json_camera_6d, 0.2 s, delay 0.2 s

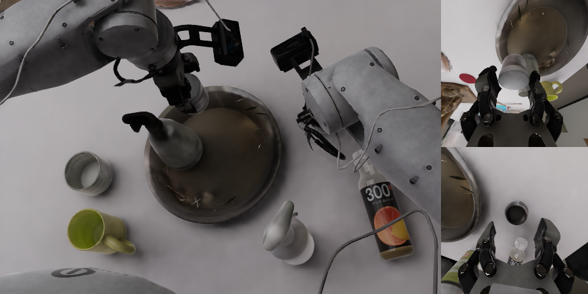R 186 -69 812, 10 -1 100, 87 -48 -9, 83. L -59 -98 808, 26 30 92, 14 93 -34, 62. Camera 859, -26 -30 -92
{"right": {"position": [0.186, -0.069, 0.812], "rotation": [-0.482, -0.875, 0.040, 0.871, -0.484, -0.090], "gripper": 0.083}, "left": {"position": [-0.059, -0.098, 0.808], "rotation": [0.955, -0.218, -0.199, 0.141, 0.929, -0.341], "gripper": 0.062}}

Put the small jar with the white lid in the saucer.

{"right": {"position": [0.188, -0.069, 0.812], "rotation": [-0.481, -0.876, 0.044, 0.871, -0.483, -0.093], "gripper": 0.084}, "left": {"position": [-0.039, -0.049, 0.785], "rotation": [0.965, -0.116, -0.235, 0.037, 0.948, -0.316], "gripper": 0.046}}
